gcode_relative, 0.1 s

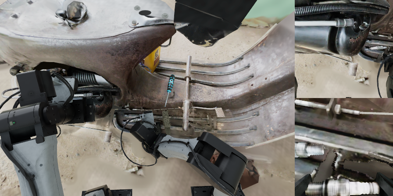R 319 53 260, 69 11 -71, 16 -99 1, 72. L 275 278 571, 50 2 -86, 3 -100 0, 98. Camera 37 52 1068, 48 -1 -88, -4 -100 -1

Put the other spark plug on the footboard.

T1 G91 G1 X-0.9 Y-1.1 Z-1.1 A-0.1 B0.3 C0.1 S66.8
